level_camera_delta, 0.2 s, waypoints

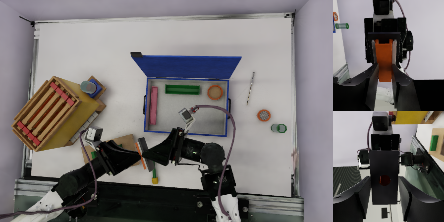R -129 618 -83, -97 7 23, 7 100 0, 46. L -171 622 -95, 83 -6 56, -7 -100 -1, 21. Camera 896, -13 99 5, 99 13 0

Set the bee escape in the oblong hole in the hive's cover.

R500500500501499500454 L500500502501500499515
